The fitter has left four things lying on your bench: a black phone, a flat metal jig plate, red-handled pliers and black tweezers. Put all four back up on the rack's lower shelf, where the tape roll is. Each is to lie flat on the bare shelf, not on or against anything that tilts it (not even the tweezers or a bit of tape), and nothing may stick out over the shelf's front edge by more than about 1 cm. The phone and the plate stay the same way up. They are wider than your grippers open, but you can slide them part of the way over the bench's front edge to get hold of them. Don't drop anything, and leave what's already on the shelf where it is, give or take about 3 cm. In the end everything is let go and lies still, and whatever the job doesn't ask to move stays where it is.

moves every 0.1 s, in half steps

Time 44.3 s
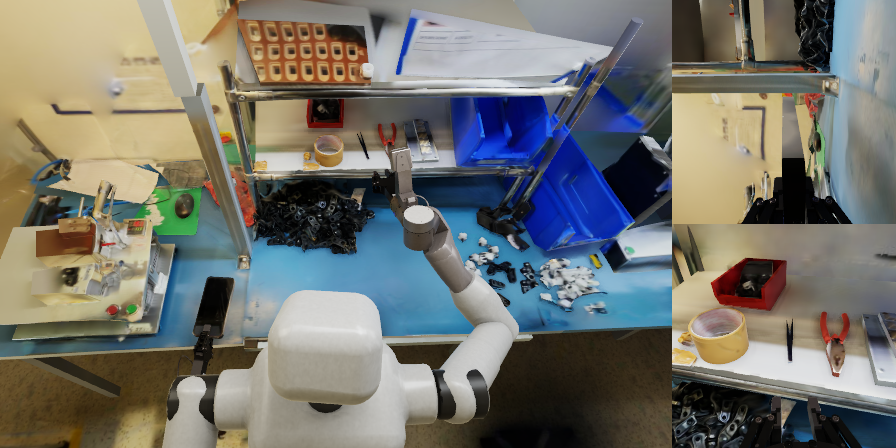C555 R533704435476534591597500525024e598727333 L417760346508493599500600507017e432718220

L601436574516506499490
L599434580518506497490e479542525
L595432583518508497490e468552534
L595434587514510497490
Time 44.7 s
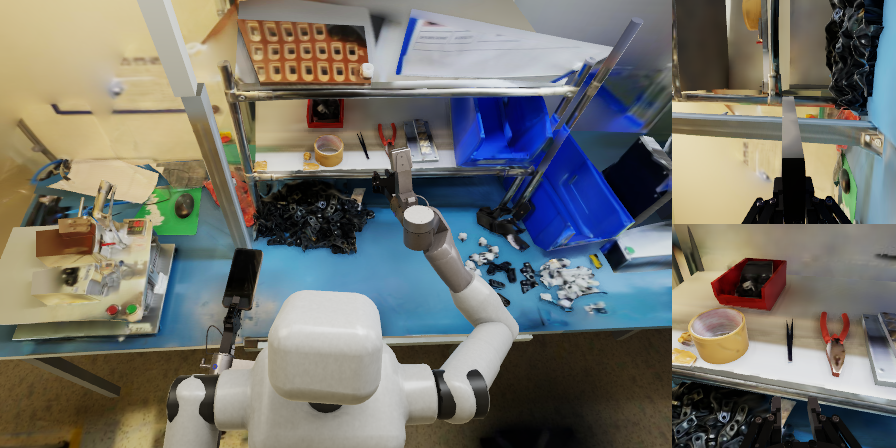C555 R533704435476534591597500525024e598727333 L439748364513482598502598518017e431729226

L583430591514506497490
L570422598514502497490e494586572
L560420603514500497490e489588589
L560412601512500497490
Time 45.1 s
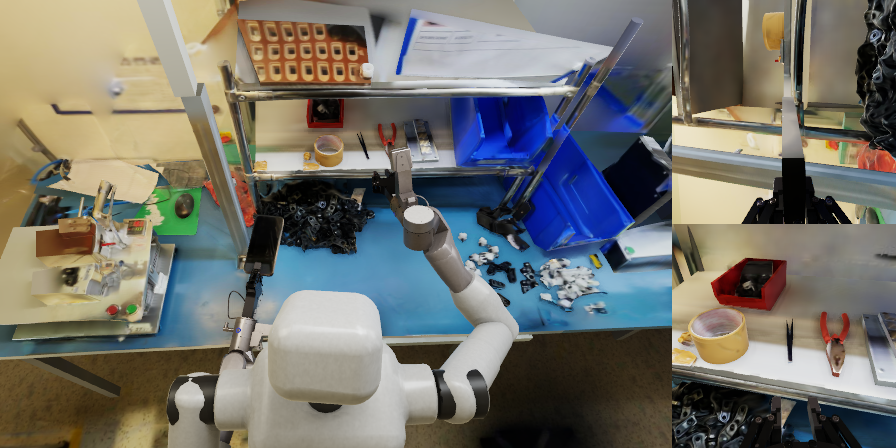C555 R533704435476534591597500525024e598727333 L452735383514476596503597524017e431745241

L554408601508496498490
L548404601504494498490e511572622
L546404601500492500490e502564640
L546412605494492502490
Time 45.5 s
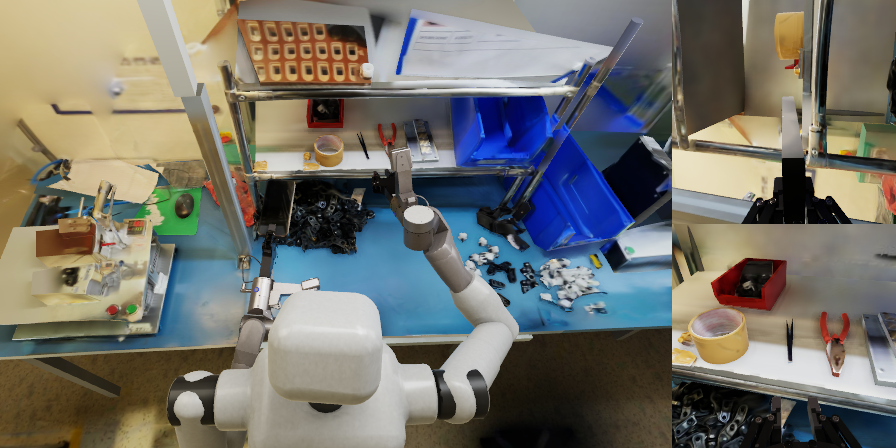C555 R533704435476534591597500525024e598727333 L461720404508479598501598521017e435758265

L540422610490492501490
L527434613488490499490e516518669
L517446611486488499490e500498668
L506464606484490503490
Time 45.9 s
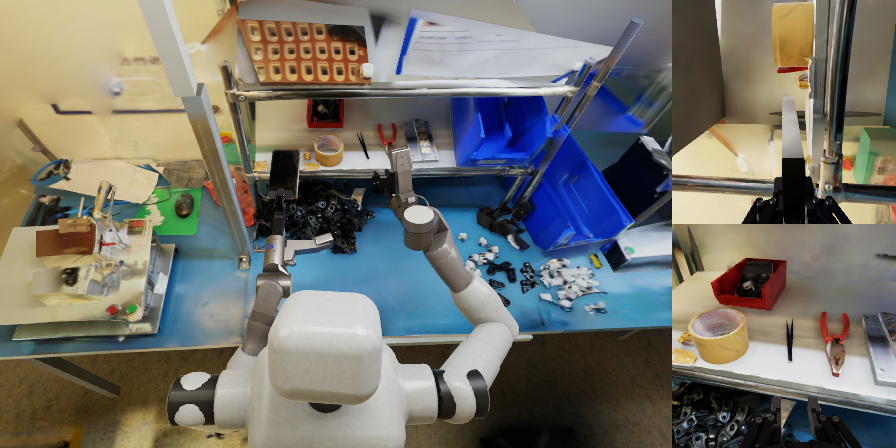C555 R533704435476534591597500525024e598727333 L465712427501493600500600507017e439761295

L496480600484490501490
L489500581490492499490e485476591
L492512561494494498490e464478566
L494516538
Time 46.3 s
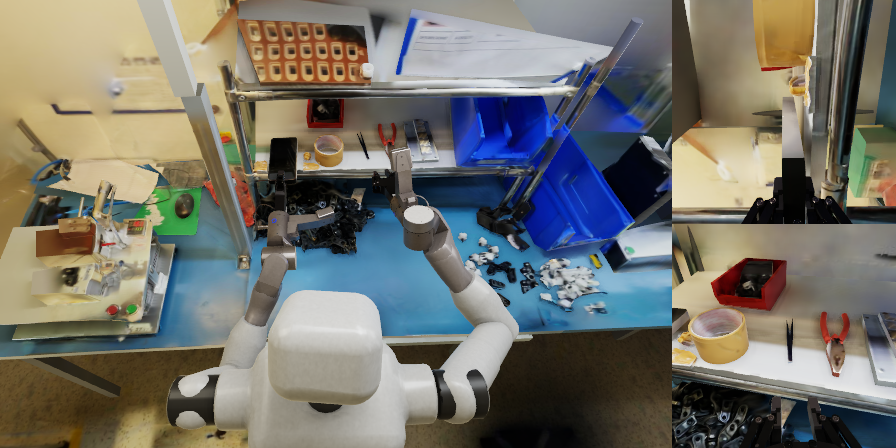C555 R533704435476534591597500525024e598727333 L464713441496500600501600500017e438757311

L501514524
L501508512e479494511
L500502504e479494509
L498492500
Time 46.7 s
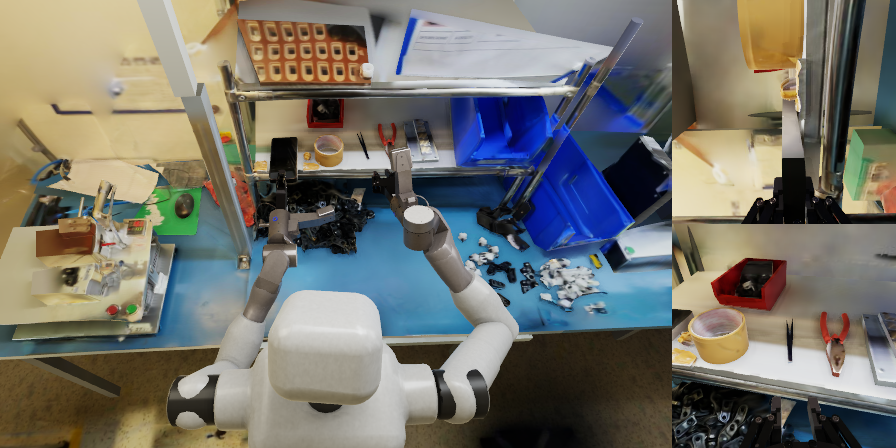C555 R533704435476534591597500525024e598727333 L464715444496501600501600499017e435756314

L500494500
L500494500
L500494502
L500494502
hold
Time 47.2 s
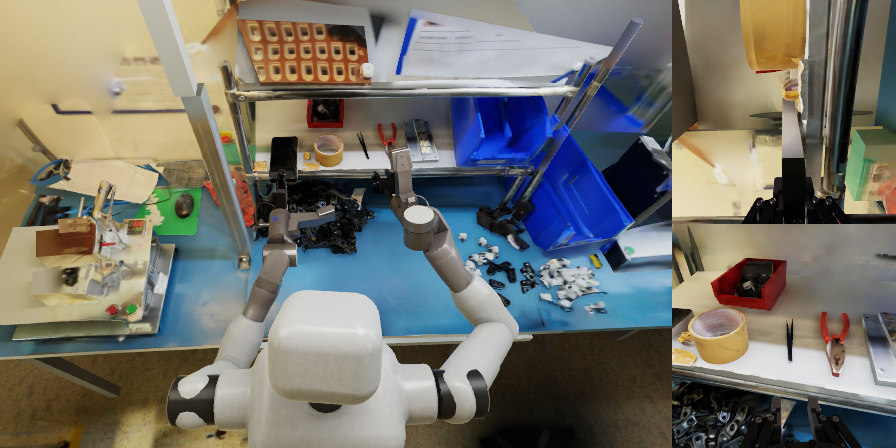C555 R533704435476534591597500525024e598727333 L464714444496500600501600500017e435756314

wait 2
L502508500
L504516500
L504514500500500500514e484498501
L502508500500500500514e484498503
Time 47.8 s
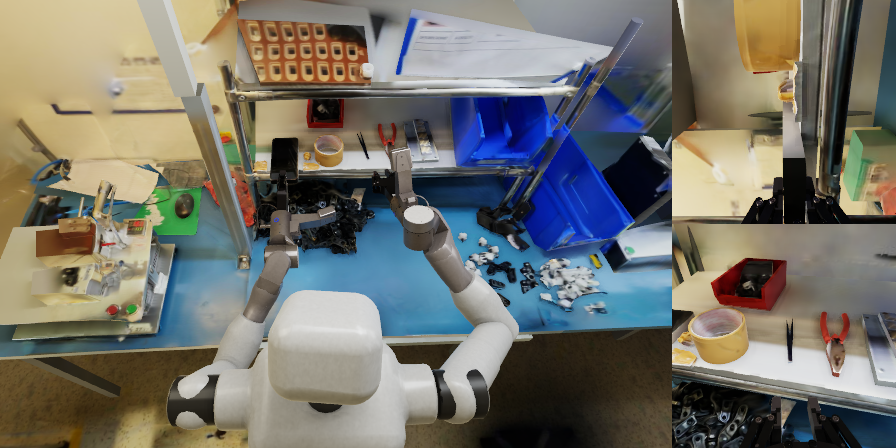C555 R533704435476534591597500525024e598727333 L464716444496500600501600500022e434756314

L500502500500500502512
L500506500
L500506500
L500506500
L500506500
L501506490
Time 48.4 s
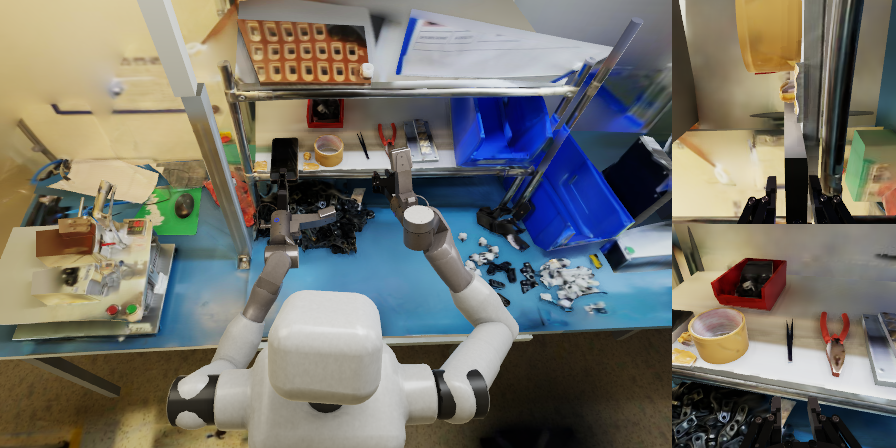C555 R533704435476534591597500525024e598727333 L465715444496499600500600501029e433756314

L501506478
L503504456
L504504440e466508466
L507490453e469500486
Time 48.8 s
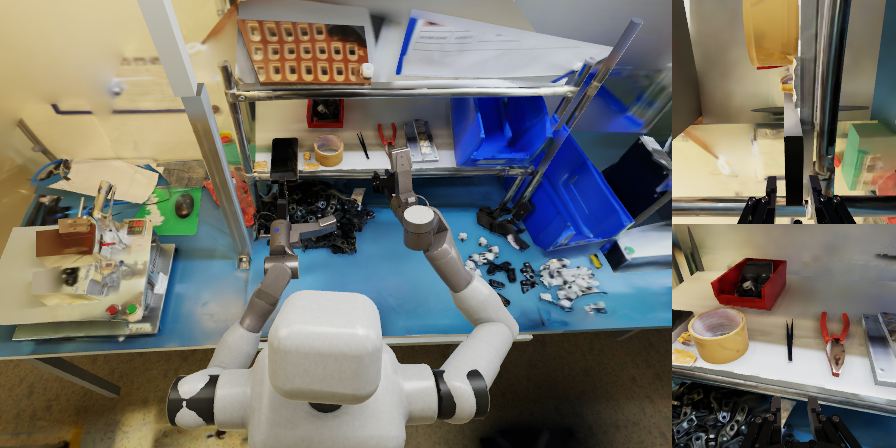C555 R533704435476534591597500525024e598727333 L465715435495500600500600500029e430757310

L508472473
L506468504
L503474524
L500490538
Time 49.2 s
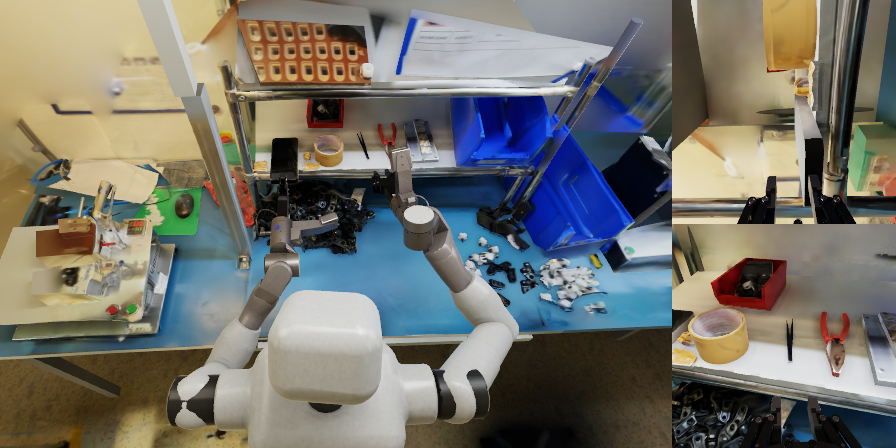C555 R533704435476534591597500525024e598727333 L466711436495500600500600500029e429756314

L498496540e494484534
L496500542e492484533
L496498542
L498500542
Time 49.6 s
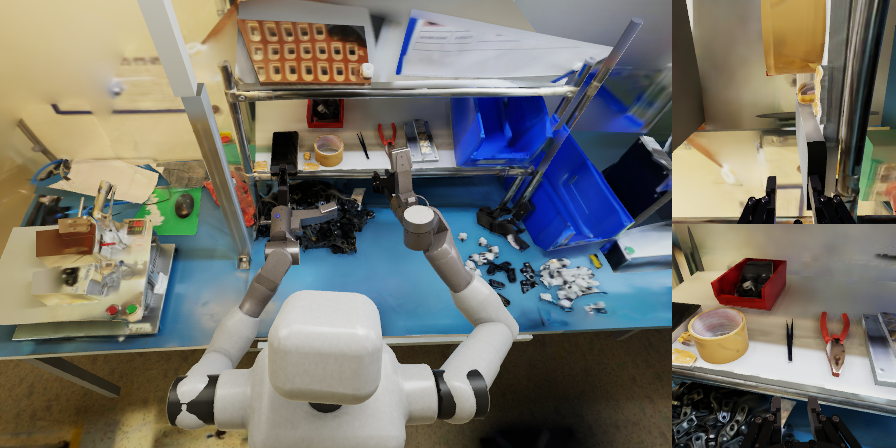C555 R533704435476534591597500525025e598727333 L465710444495500600500600500029e429753320

L498500540
L498500534
L498500530e491484525
L499500518e489488517
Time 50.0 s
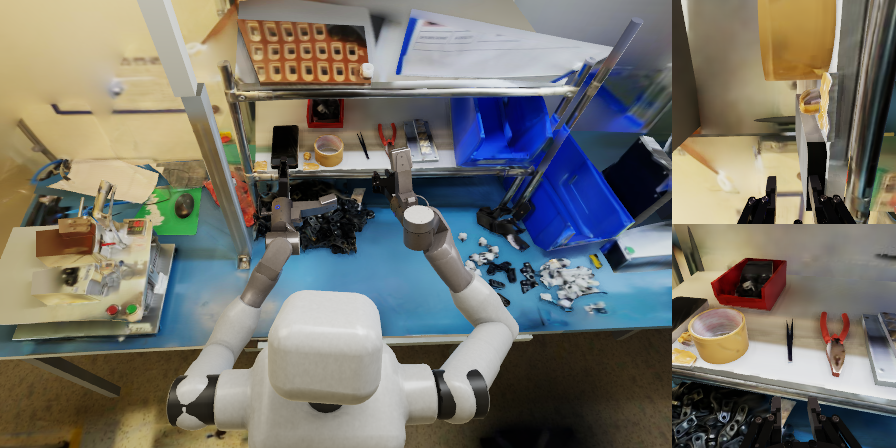C555 R533704435476534591597500525025e598727333 L465710450496500600501600500029e429751324

L498500506
hold
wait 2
L499500490
L501498478
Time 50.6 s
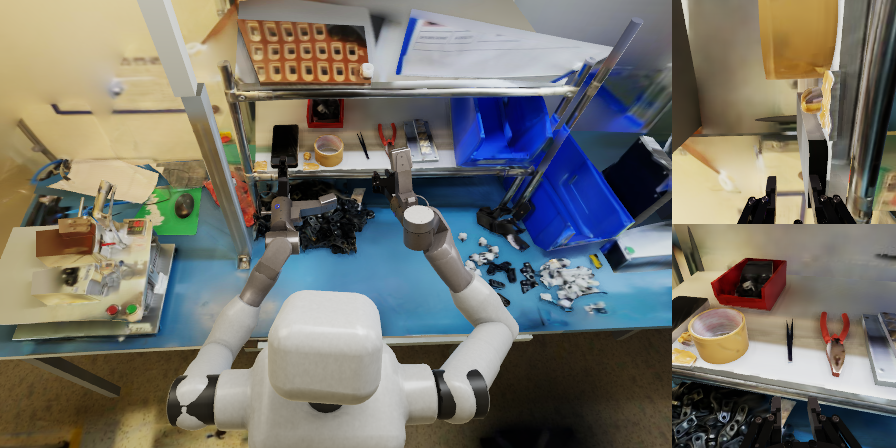C555 R533704435476534591597500525025e598727333 L465710450495500600500600500029e428750324

L503494452
L504490432
L507488421
L507488421
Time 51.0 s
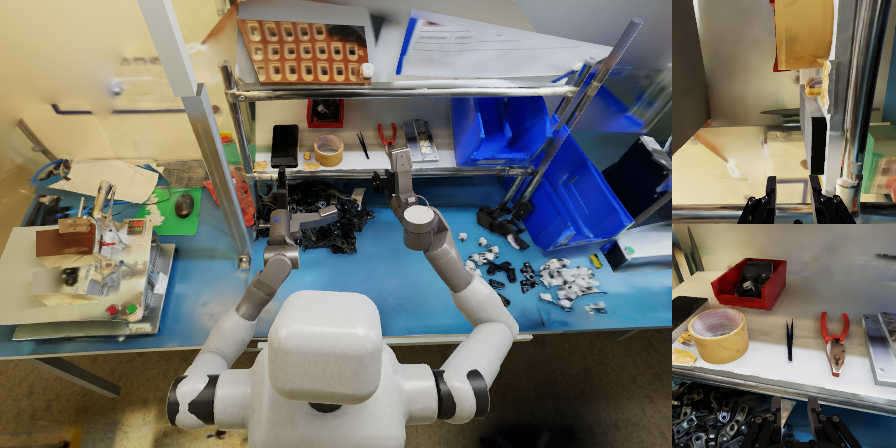C555 R533704435476534591597500525025e598727333 L465707436495500600500600500029e425753318

L507494442
L504496462
L501500482
L502500494
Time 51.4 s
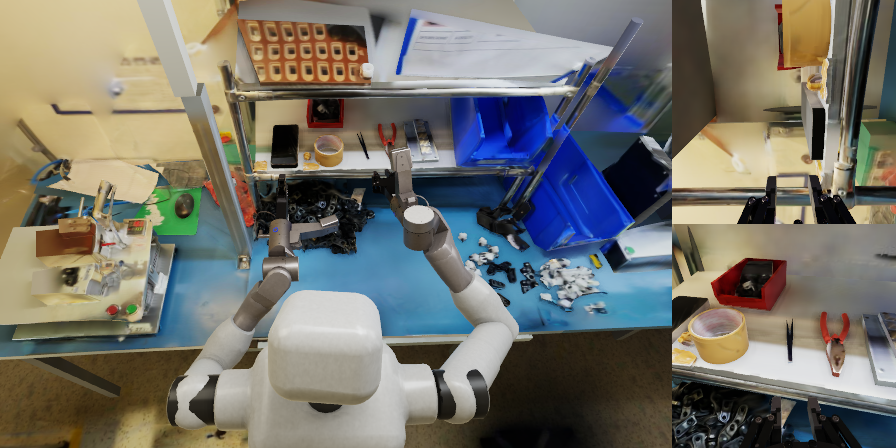C555 R533704435476534591597500525025e598727333 L466706430495499600500600501029e423754315

hold
hold
hold
hold
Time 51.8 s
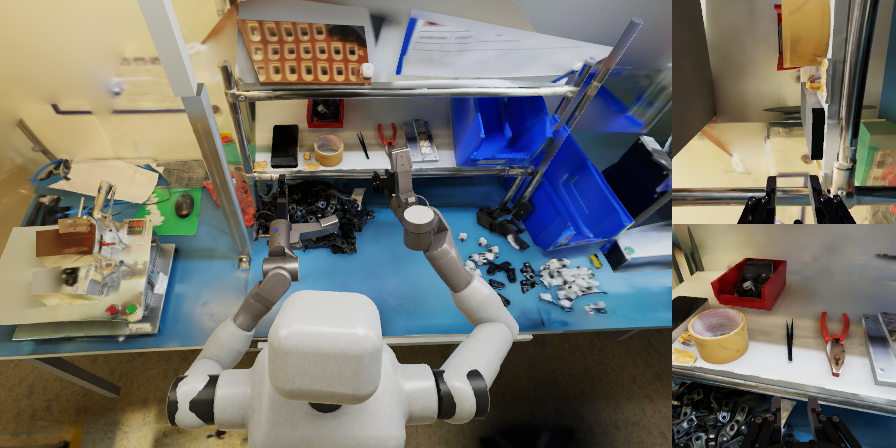C555 R533704435476534591597500525025e598727333 L466706430495500600500600500029e423754315

hold
hold
hold
hold
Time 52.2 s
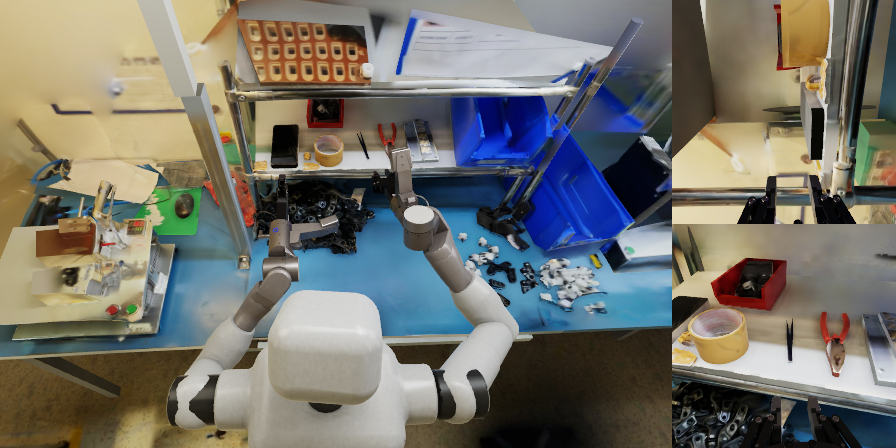C555 R533704435476534591597500525025e598727333 L466706430495500600500600500029e423754315

hold
hold
hold
hold
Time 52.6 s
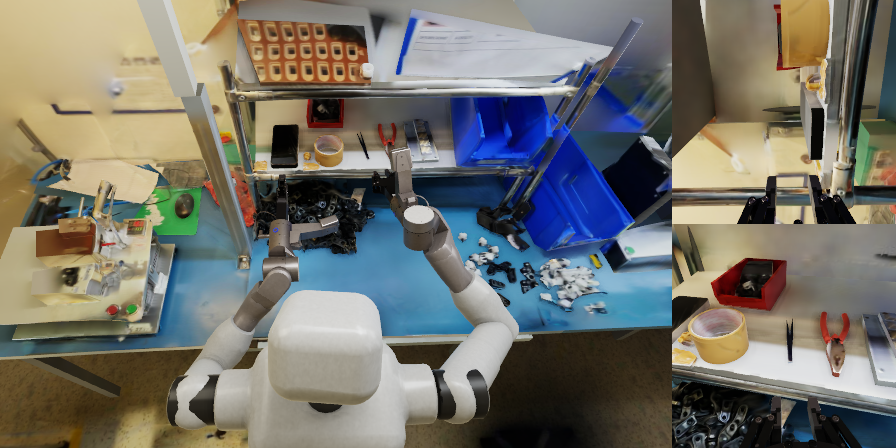C555 R533704435476534591597500525025e598727333 L466706430495500600500600500029e423754315

done
